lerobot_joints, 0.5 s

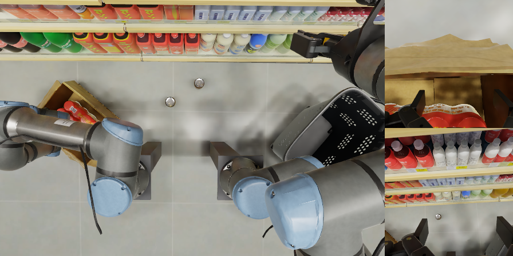R joints -73 -54 -112 -77 82 16, 375 -259 30, 47 -1 -88, -1 -100 0, 88. L joints -8 -196 -68 5 107 -57, 143 778 -955, -26 22 -94, 65 76 0, 87. Camera 231 -10 503, -6 -2 -100, 1 -100 2
{"right_j1.pos": -72.5, "right_j2.pos": -54.4, "right_j3.pos": -112.2, "right_j4.pos": -76.7, "right_j5.pos": 81.8, "right_j6.pos": 15.7, "right_grip.pos": 100, "left_j1.pos": -8.4, "left_j2.pos": -196.1, "left_j3.pos": -68.3, "left_j4.pos": 5.0, "left_j5.pos": 106.8, "left_j6.pos": -57.0, "left_grip.pos": 100}

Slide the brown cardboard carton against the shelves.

{"right_j1.pos": -72.5, "right_j2.pos": -54.4, "right_j3.pos": -112.2, "right_j4.pos": -76.7, "right_j5.pos": 81.8, "right_j6.pos": 15.7, "right_grip.pos": 100, "left_j1.pos": -7.1, "left_j2.pos": -195.2, "left_j3.pos": -69.0, "left_j4.pos": 4.8, "left_j5.pos": 107.0, "left_j6.pos": -57.9, "left_grip.pos": 100}
